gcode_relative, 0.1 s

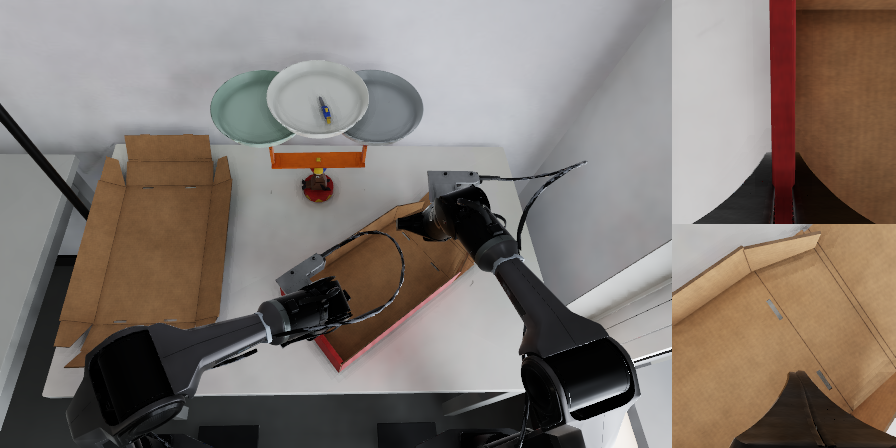R 383 -199 128, 30 1 -95, 2 -100 -1, 0. L 219 23 55, 13 13 -98, 61 -79 -3, 9. Camera -3 1 850, 48 -3 -87, 1 -100 3

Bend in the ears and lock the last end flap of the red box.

T2 G91 G1 X2.5 Y10.2 Z-0.5 A0.0 B0.0 C-2.5 S0.0
